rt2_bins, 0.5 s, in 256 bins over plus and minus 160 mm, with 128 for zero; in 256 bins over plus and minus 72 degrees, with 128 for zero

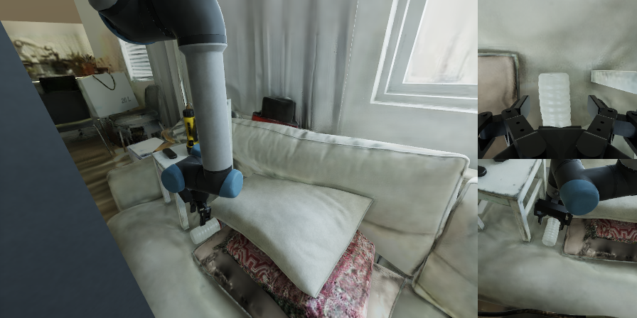R 385 275 127, -14 18 -97, 27 95 14, 72. Camera 47 -237 661, 69 57 -45, 60 -79 -8

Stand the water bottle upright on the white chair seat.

0 130 131 106 128 128 128 38
